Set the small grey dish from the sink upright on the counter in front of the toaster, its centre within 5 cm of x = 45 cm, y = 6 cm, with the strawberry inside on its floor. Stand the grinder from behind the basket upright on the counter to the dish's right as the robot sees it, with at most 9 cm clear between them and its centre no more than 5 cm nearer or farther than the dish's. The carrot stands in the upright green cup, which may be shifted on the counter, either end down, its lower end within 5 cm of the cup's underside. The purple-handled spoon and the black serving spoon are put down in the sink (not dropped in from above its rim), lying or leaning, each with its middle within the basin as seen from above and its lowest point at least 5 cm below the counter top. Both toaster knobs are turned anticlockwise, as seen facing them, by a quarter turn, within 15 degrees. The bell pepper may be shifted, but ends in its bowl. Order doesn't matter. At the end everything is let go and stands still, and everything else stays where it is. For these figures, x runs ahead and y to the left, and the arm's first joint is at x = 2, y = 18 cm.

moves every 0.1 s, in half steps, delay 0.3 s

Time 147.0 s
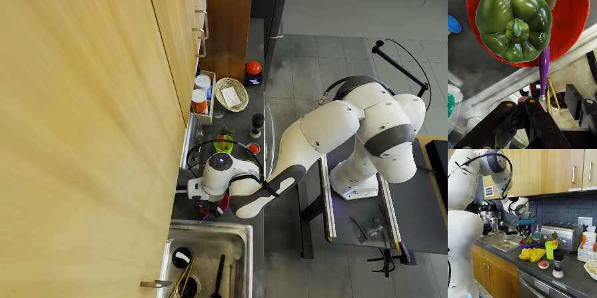C563 R487747298483596478577500437035e596624334

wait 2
R497518497
R492534494500502500500
R490546490
R486552489
R480548486
R477536487
R477530487
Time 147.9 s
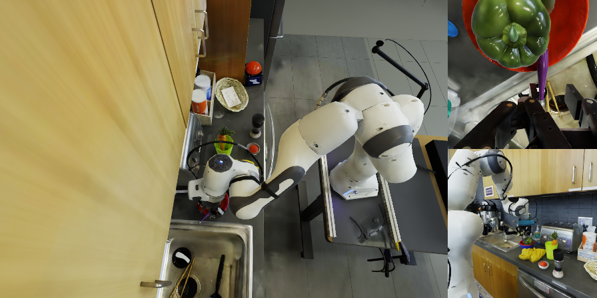C563 R488750298484596479577499437035e595625334

R477526487
R479524485
R479526485
R479528485
R480526484
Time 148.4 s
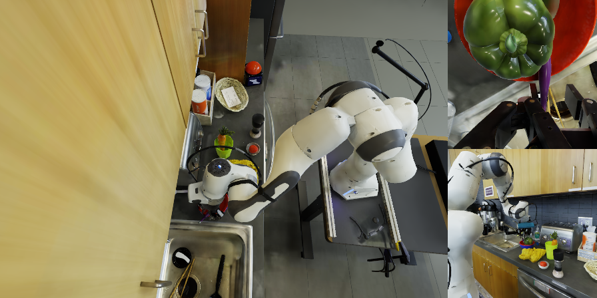C563 R487755298485597480577499437035e592627332

R481520485496502505500
R481514485496502505500
R483510486496502505500
R483508486496502505500
R484508487496502505500
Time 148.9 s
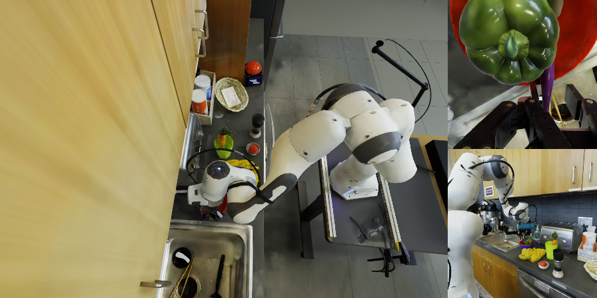C563 R486758297485597480577499437035e590629332

R488510490
R489508494
R494504498
R496500502
R499498504
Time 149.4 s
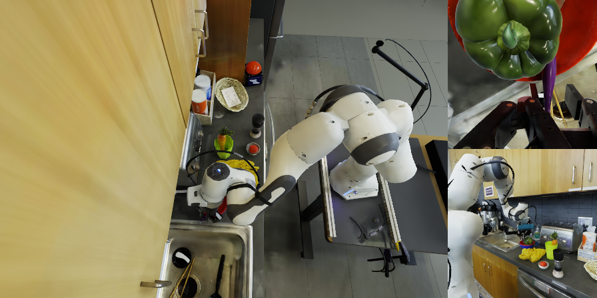C563 R485758296483596479577500436035e590630331

R500496503
R502498504
hold
R503498500
R503498500
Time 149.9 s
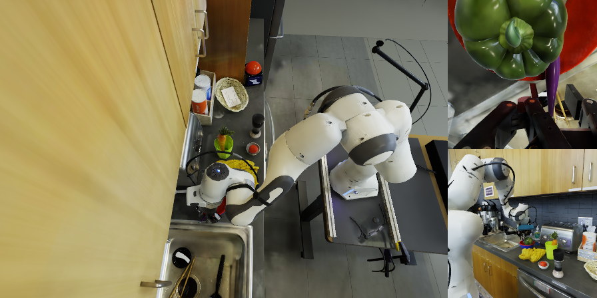C563 R484759296482596479576500435035e589631331

R503498500
R504498501
R504498501
R504498501
R504498501
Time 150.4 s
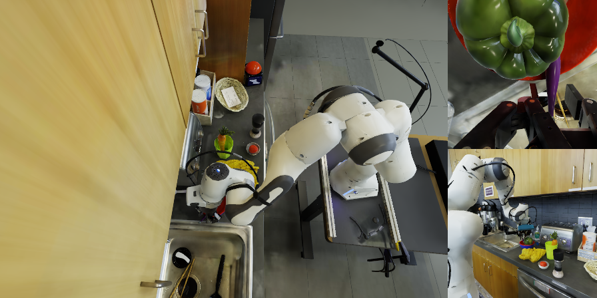C563 R484759296482596479577500436035e589631332

R504498501
R504498501
R504498501
R504498501
R504498501
R504498501500500500465
R504498501500500500465
R504498501500500500469
R504498501500500500479
R502498501500500500489
R502500501500500500490
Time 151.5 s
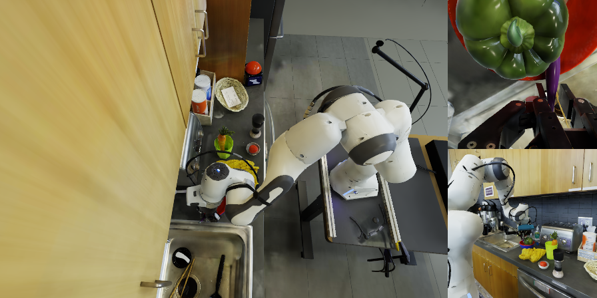C563 R484759296482596479577500436011e589630332

R500500500500500500491
R500500500500500500491
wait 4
R508488493500504500491
R514476489
R518462484500508500491
R518450481501508498491
R514444483501508498491
R510442488501506498491
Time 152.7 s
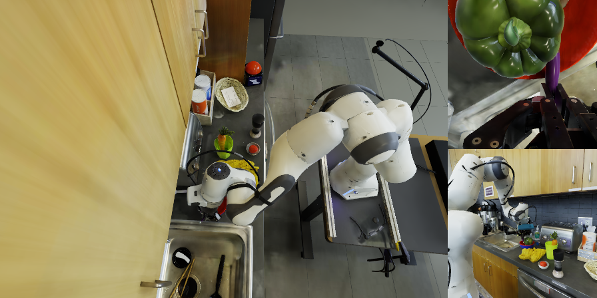C563 R485757295482596478577500436010e591629332

R505444497504504498491
R504446501504504498491
R500448503507504498491
R499448502507504498491
R494448501507504498491
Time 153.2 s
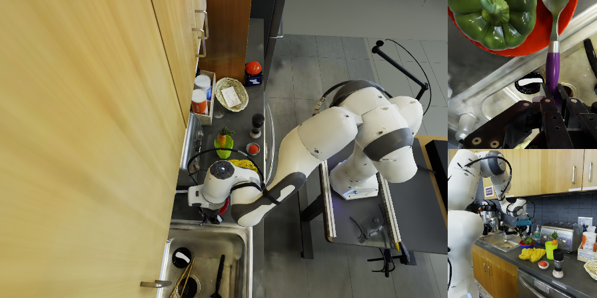C563 R486748291481595477576499435010e595625332

R491448498505504497491
R489462501504504498491
R489478504506504499491
R489492504507504498491
R491500505507502498491
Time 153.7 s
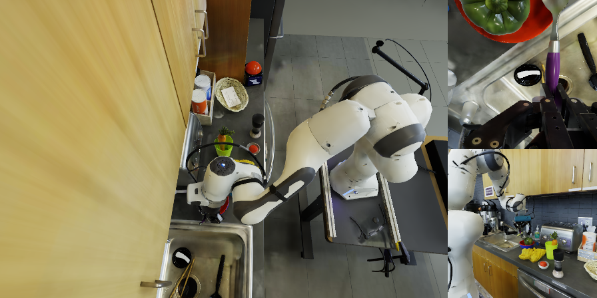C563 R487737290481595477576499434010e600622333

R492500504507502498491
R489500504506502499491
R489500501
R490500500
R491502498
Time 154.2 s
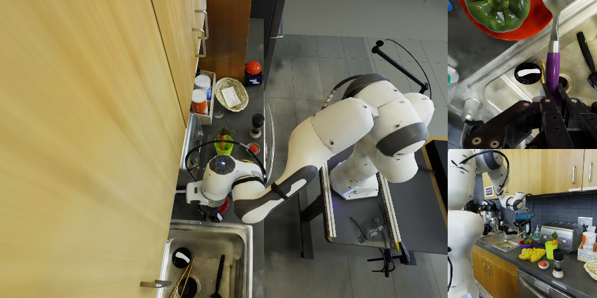C563 R487736291481596478575500434010e601621333

R493506499
R493508499
R496508499
R497504500
hold
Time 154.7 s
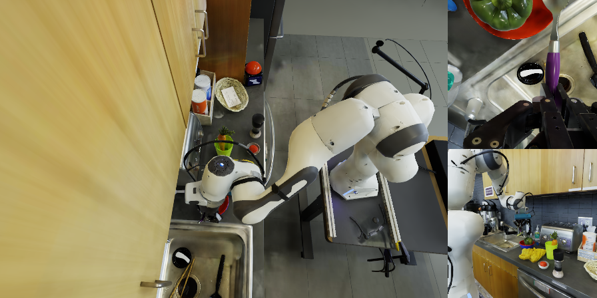C563 R486736291481596479575500434010e601621333

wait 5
R500508474503498500491
R496516448505494497491
R495530424508490496491
R492544411511488493491
R491558410511488493491
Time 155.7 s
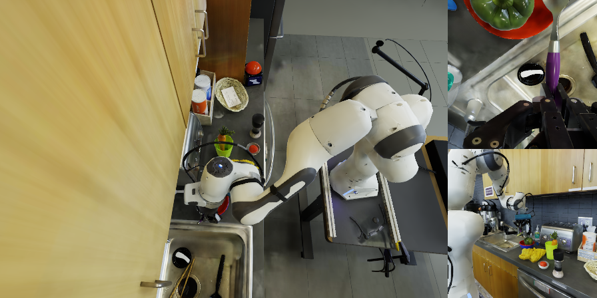C563 R485737289482596480576501434010e599623331

R488564413511488493491
R486566419512486494491
R485566421512486494491
R485568423511486493491
R486568425511488493491
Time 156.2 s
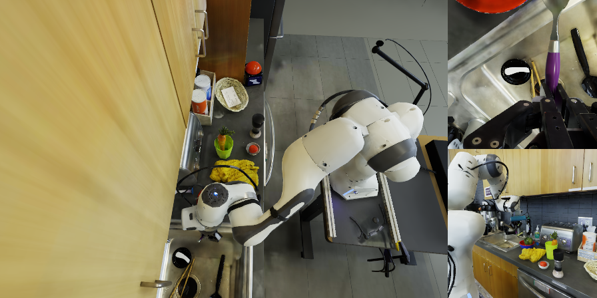C563 R486744275486598484581502441010e594628325

R488572426511488493491
R488574426511486493491
R490578427509486495491
R490580430508486493491
R490584436508486493491
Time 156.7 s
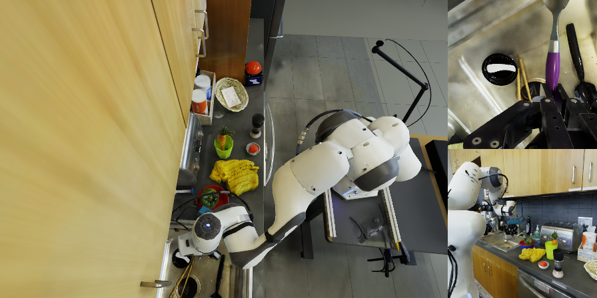C563 R486757260491599491586503450010e587640315

R492586440508486493491
R491590444507486495491
R493594448505486494491
R495598455505484494491
R496600461505484494491
